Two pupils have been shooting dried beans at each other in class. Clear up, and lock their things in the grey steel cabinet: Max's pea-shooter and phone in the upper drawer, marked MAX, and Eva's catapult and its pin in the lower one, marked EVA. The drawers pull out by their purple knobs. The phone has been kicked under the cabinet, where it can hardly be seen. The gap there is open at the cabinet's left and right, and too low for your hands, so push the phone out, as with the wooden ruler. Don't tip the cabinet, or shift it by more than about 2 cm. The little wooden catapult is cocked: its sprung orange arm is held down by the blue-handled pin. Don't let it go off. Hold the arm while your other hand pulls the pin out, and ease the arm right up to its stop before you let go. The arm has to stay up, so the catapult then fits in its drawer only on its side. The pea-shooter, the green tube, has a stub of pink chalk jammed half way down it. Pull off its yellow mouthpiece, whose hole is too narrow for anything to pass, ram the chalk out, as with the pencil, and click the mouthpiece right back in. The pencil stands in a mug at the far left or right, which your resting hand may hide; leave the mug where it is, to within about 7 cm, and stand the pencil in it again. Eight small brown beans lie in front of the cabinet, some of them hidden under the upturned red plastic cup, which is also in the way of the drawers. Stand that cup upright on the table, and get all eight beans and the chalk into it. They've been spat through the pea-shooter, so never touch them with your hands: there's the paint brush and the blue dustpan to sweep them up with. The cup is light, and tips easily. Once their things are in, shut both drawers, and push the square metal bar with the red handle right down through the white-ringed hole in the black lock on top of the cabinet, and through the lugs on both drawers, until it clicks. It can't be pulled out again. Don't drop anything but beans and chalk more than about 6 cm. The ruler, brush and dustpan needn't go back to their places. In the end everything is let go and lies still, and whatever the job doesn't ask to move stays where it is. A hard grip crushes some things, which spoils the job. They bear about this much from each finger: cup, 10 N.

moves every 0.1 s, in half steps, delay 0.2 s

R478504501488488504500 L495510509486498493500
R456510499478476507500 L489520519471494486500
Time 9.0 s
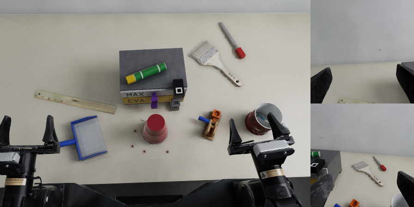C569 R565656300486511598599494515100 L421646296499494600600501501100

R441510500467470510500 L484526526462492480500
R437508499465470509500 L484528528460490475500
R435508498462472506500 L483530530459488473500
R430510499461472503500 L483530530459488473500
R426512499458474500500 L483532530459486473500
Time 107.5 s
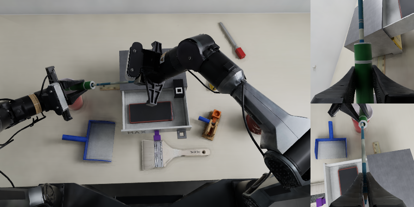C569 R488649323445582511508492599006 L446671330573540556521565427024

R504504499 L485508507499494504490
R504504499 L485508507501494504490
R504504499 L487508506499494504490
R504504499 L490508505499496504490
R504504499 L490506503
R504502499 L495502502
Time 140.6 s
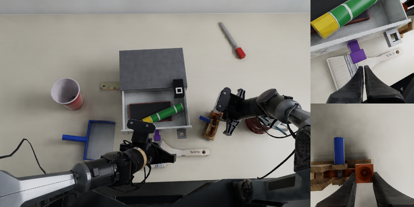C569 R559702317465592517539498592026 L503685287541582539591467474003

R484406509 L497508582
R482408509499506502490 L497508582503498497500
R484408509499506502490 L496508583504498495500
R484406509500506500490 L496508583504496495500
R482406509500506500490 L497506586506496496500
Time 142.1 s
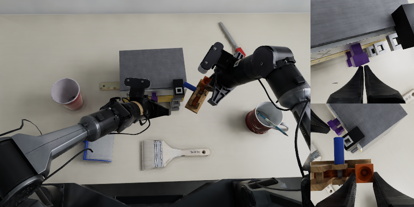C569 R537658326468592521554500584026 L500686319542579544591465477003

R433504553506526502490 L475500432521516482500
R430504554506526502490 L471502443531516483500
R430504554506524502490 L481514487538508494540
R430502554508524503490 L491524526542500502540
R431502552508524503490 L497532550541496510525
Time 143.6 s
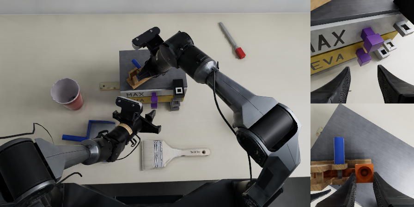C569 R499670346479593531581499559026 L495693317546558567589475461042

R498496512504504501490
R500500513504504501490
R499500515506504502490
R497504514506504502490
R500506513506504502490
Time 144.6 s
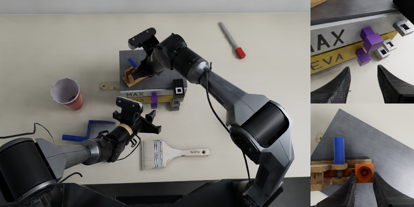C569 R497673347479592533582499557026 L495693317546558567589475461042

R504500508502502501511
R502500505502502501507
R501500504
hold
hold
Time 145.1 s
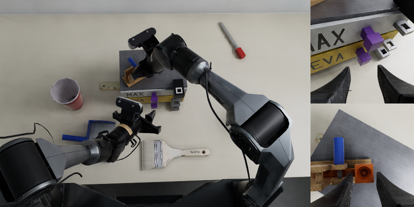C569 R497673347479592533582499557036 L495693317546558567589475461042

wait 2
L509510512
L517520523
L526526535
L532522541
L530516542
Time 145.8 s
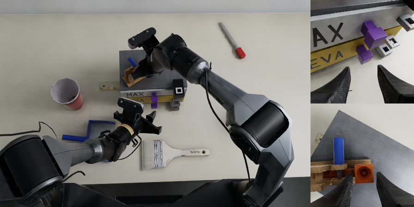C569 R497673348479592533582498557036 L497697319545560566589477460042

L527514539
L518506528
L511498517
L507492511
L507490509
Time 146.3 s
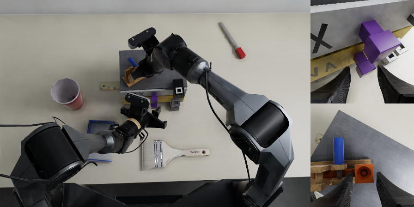C569 R497673348479592533582498557036 L500702324545560566589477460042

L507490509501500496470
L507490509501500496470
L504492508501498498484
L502494507501498498484
L504494508501498498484
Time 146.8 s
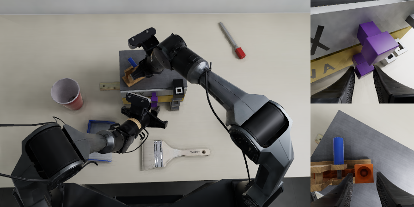C569 R497673348479592534582498557036 L501702324546560566588477460029

R501496498506498502500 L504494482
R501494498511498506500 L506494458
R501492496514498509500 L505494438
R499490496516496510500 L506494424
R499490496516496510500 L505494419
R497490497518498510500 L505494419
R497488497517498512500 L505494419
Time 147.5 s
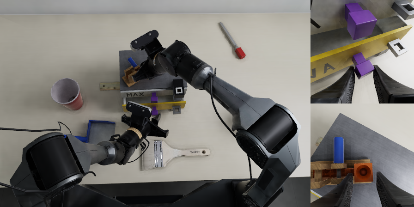C569 R497673348473587541582498558036 L501702313545559567589477460029

R497488497519498513500 L505494421
R497486497519498513500 L506494422
R494486498519498513500 L506494424
R494486498519498513500 L506494430
R492484497519498513500 L505494438
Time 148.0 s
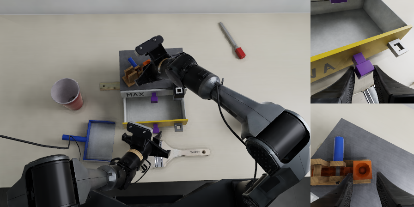C569 R498674347467580550582498558036 L503702298545559567589478460029

R492484497519498513500 L503494461
R492486497519498513500 L502494477
R492488499519498513500 L501494490
R489492502516498514500 L501494492
R489492500511498510500 L501494492499502497516
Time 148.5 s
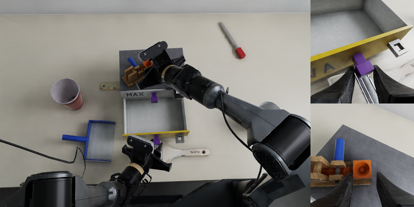C569 R497674348461571559582497557036 L503702291545559567589478460029

R492490499506498506500 L501494492499500497516
R494490498 L500494494499500497511
R496490499
R496492499 L496502501
R496490499 L496502501
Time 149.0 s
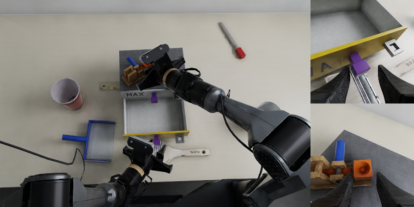C569 R497674348458566562582498557036 L504700290546558567588476460044

R496492499
R496492499
R496492499
R498492499 L495476496
R498494499 L491450490
R500496500500500500476 L475440491494500498500
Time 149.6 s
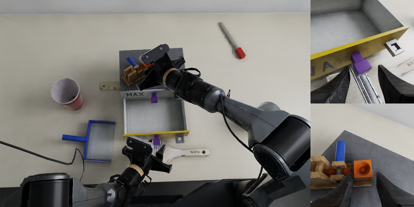C569 R497673348458566562582498558036 L503699290546558567589475461044

R500498500500500500476 L462444493489498496500
R500498500500500500487 L447456500482496490500
R500500500500500500487 L437464512478492484500
R500500500500500500487 L437470522476486479500
L445470529473482475500
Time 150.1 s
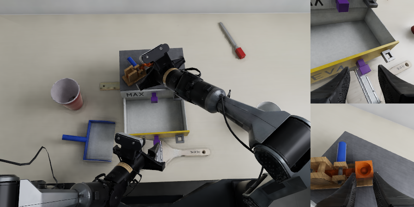C569 R497673348457566562582498558026 L495687290548560565588466467044

L459470538473480475500
L468472544471480475500
L474474550472480477500
L481472555471478475500
L484468562472478477500
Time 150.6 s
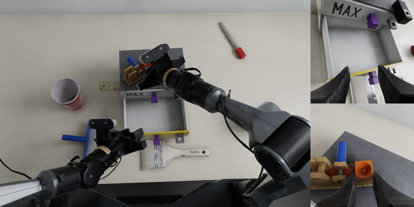C569 R497673348457566562582498558026 L485681297548563561584447489044

L485466567472480477500
L484464569472482482500
L482466568472484484500
L480470567470486487500
L477476566469486491500
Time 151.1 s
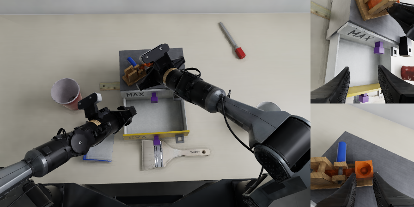C569 R497673348457566562582498558026 L479674312548567556572433517044

L477478566470490496490
L476478568469492498490
L474478567470494502495
L472478567469494504500
L478482569470496506500
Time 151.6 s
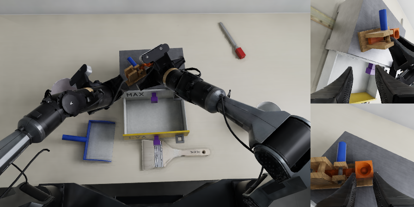C569 R497673348457566562582498558026 L475667327548575547565434538035

L484486571471498509500
L490494547480500508500
L501502540484502509500
L509508539486504510500
L514508543486506510500
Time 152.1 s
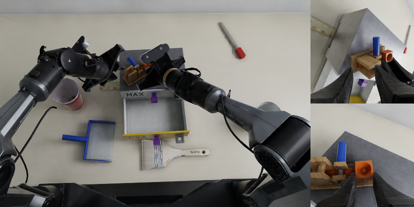C569 R497673348457566562582498558026 L473664339544582535566443549034

L509508529490504509500
L509508522493504508500
L510508519494504506500
R500500500499500502490 L512508519494506506500
L511508517496506505500
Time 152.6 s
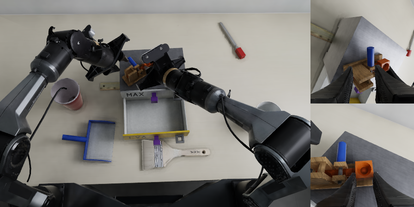C569 R497673348457566562582498558026 L475664346541586530569449552034

L509508516496504505500
L510508514496504505500
R500502500499500504490 L509508516496504505500
L508508513496504505500
L504506508496504505500
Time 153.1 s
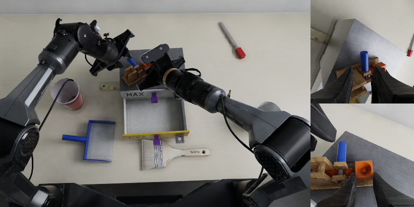C569 R496673348457566562581498558026 L478665349541587527571451551034

L501506503
R503502503 L499504502
L499506502
L499506502
L500504500
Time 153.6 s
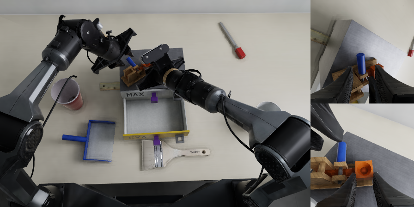C569 R496673348456565561581500558026 L478665350540588526572452551034

L500502500
hold
hold
hold
L504514506500496500500
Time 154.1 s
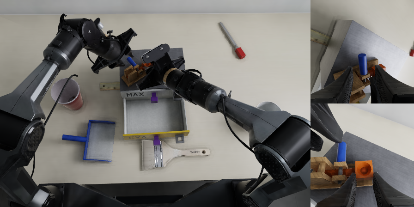C569 R496673348456565561581500558026 L478666350539588525573453551034

L508524507500494500500
L511530510502492501500
L507528509503492499500
L506526508
L506522508
L506522508
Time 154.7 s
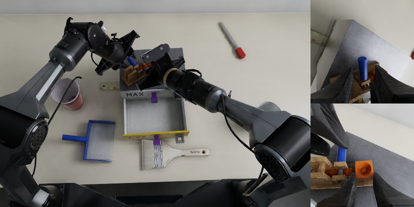C569 R496673348456565561581500558026 L480670351538589527571454553034

L506520506
L506520506
L507518505
L505512504
L504508501
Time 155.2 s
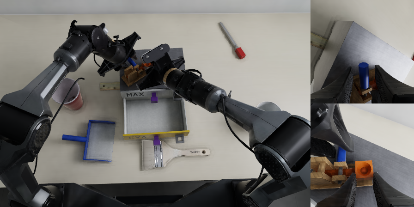C569 R496673348456565561581500558026 L481673352538589527571454554034

L502504501
L502504501
L502504501
L502504501
L502502501501498498466
L502502501500500500466
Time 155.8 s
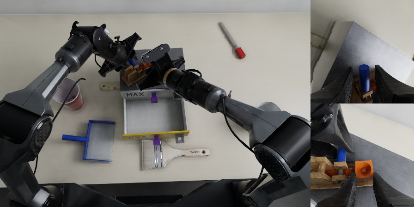C569 R496673348456565561581500558026 L481674353538589527570454554034

L502500501500500500482
L501500498500500500487
L500500500500500500487
L500500500500500500487
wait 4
L492500512
L481500523
L473500533
L466498543
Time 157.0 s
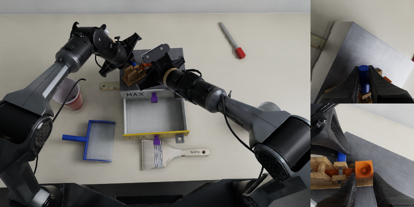C569 R496673348456565562581500558026 L481674353538588527570453554014

L461490545
R499498497 L461480544
R498492495506500489490 L474460527
R498488493511500481490 L485442514
R502486494516502474490 L490450505
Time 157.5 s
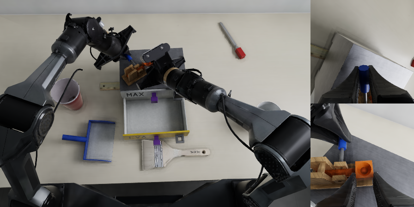C569 R496672349456565562582500558026 L476673360538588526570453554014

R502482494521502471490 L489470502
R502480494521504471490 L489482502
R502478494521504471490 L489484502
R502478494520504473490 L488486504
R501480496520504473490 L489486502
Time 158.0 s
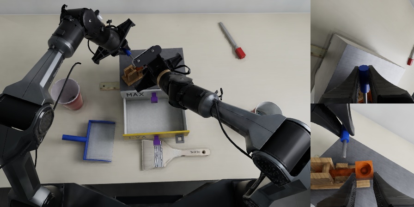C569 R496669348468563571579477556026 L477668361539588526570453553014

R499480496520502473490 L490488503
R498482495521502471490 L493490502
R496484494521502471490 L497492501
R494484494521504471490 L500494500
R494484494523504472490
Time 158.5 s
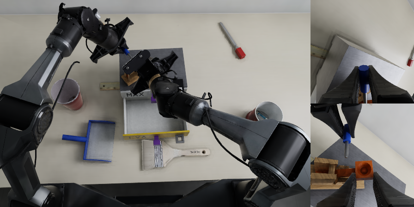C569 R494664347479557579573455552026 L475667361538589527570453554014

R494484492523504472490
R494484492523502472490
R494484494522502474490
R494482494523502472490
R492482493523502472490
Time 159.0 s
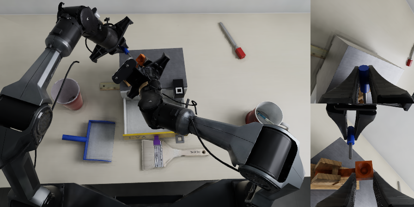C569 R492661345489549587563436544026 L475667361538588527570453554014

R498458495516502478490
R502436494510500484490
R505438487502490477490
R511448481495482471490
R512462472493476466490
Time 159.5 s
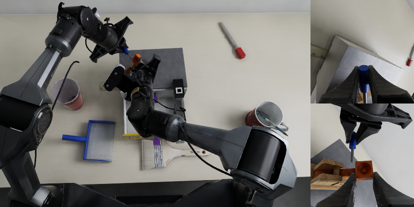C569 R490657343493544590552425540026 L475667361538588527570453554014

R509472469491472465490
R505480468489470464490
R505484468489470464490
R505488468487470464490
R505486468489470464490
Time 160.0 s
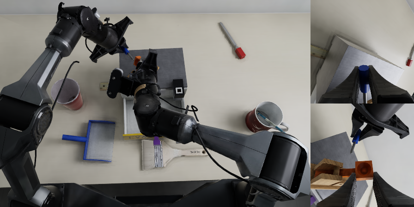C569 R492652338490553584521419554026 L475667361538588527570453554014

R503482467489470464490
R505478468491470465490
R507478468489470464490
R509478467489472464490
R511480468490472463490
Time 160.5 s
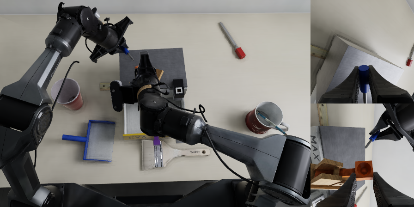C569 R493652331488565575487424563026 L475667361538588527570453554014

R512480466490472463490
R512482466490472463490
R512484466489472464490
R512490466487472464490
R512496466488470462490
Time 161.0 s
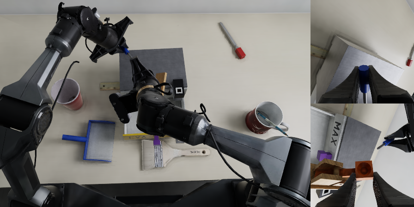C569 R494651326492573568458436564026 L475667361538588527570453554014

R511512468488470462490
R511530468488472462490
R510554472489474464490
R509570474490478467490
R510584478491482471490
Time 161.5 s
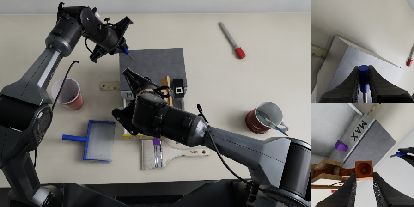C569 R495655319498581559430457557026 L475667361538588527570453554014

R507588481492484476490
R502586484494484481490
R503584486495484483490
R501584490498488487490
R501582496500490489490
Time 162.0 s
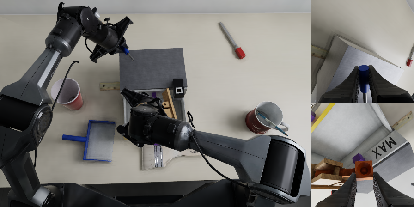C569 R497673315506585553418474551026 L475667361538588527570453554014

R500580500502494494490
R499578502
R499568502
R500558500
R502534501
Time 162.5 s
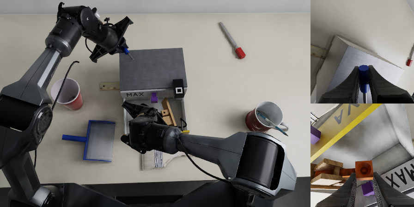C569 R496690314507585552415478548026 L475667361538588527570453554014

R502516501
R504506499
R504506499
R504506499501500498515
R504506499501500498515
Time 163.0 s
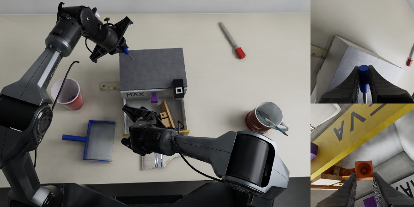C569 R496693314506585553415477547026 L475667361538588527570453554014

R504504499501500498510
R504502499
R500476487
R498454476
R498436476
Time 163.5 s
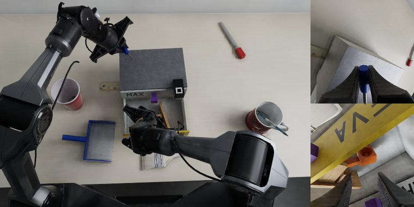C569 R496694314507584553415477547040 L475667361538588527570453554014

R500430483
R500434489
R500452494
R502458494
R501462496
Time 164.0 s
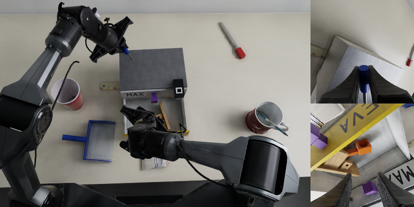C569 R496685310507584554415477547040 L475667361538588527570453554014

R499462496
R499462496
R499464496
R499466496
R499466497
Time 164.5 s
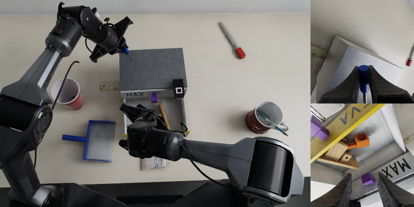C569 R496679310507584554415477547040 L475667361538588527570453554014

R499470496
R499476496
R499480497
R501484498
R501484498
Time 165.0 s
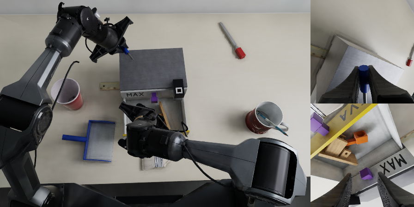C569 R496677310507584554415477547040 L475667361538588527570453554014

R499484497
R499484497
R501488498
R501492498
hold
hold
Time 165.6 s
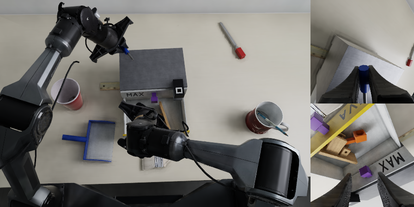C569 R496675310507584553415477548040 L475667361538588527570453554014

hold
hold
R526488499500510506500 L481484487501504504490
R552476497498518512500 L464468475502506507490
R572472494497524516500 L451458464502510511490
R584474496495530515500 L443458458504512514490
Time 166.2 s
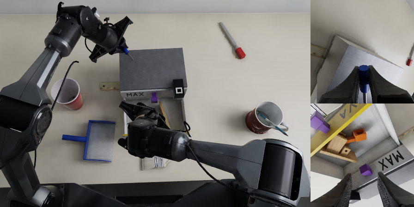C569 R498672309505585553417474549040 L474664360538589527571454552014

R589478502495532515500 L448470450506518519490
R589482506496534518500 L454480439507524524490
R590494517495538520500 L472500435508530531490
R587504524495540521500 L487514434510532533490
R578516536494540523500 L503528437511534534490
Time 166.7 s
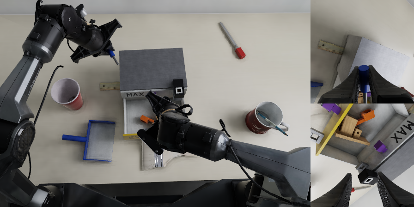C569 R515665310505586550433465566040 L464656350530591529582460541014

R569522545495538526500 L512532443514534533490
R560530553496538528500 L514532448514534533490
R557534556496536528500 L514532448516534533490
R554536557496536528500 L515532450516534533490
R554534557497536527500 L515532450517534531490
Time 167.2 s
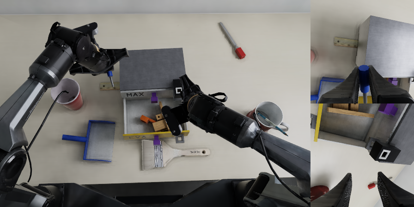C569 R531668319505589545461460583040 L466661336515594530596479517014

R554536557497536527500 L519536452515534531490
R554540557496536524500 L524540451515534531490
R554544557496534524500 L534546459513530528490
R553544559495534526500 L540552465512526526490
R555542560495536526500 L546558478510522520490
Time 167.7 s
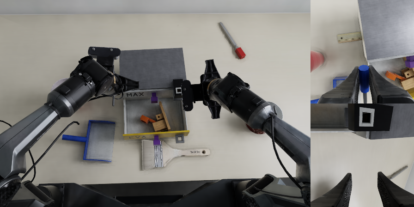C569 R543673331500590543493457590040 L471668325502593537600501491014

R555540560495536526500 L549566488509516518490
R554534564497536527500 L551574495505512515490
R553530567500536525500 L552574497504510512490
R554530568501536526500 L543580498501508509490
R556530569501538526500 L536582500502508507490
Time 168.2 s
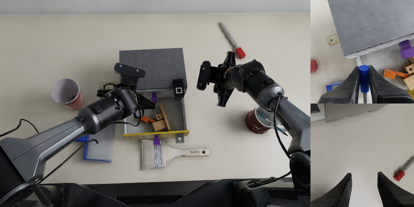C569 R555681342495592539523463590040 L482679321496590543597514479014

R559530567500538525500 L523586502501506504490
R559530567500538525500 L511592500
R559530567500538525500 L501586498
R561530566500538525500 L499578497
R561532566500538523500 L497552497
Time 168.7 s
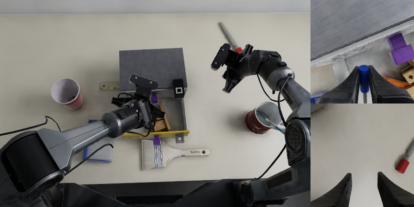C569 R566687354489592539552472581040 L487694321496590544596516476014

R562532564500538525500 L497532497
R563532562498540525500 L495520496
R563534561496540524500 L495518496
R563534556495540526500 L495518496499500504521
R563536556495540526500 L493516495497500503521
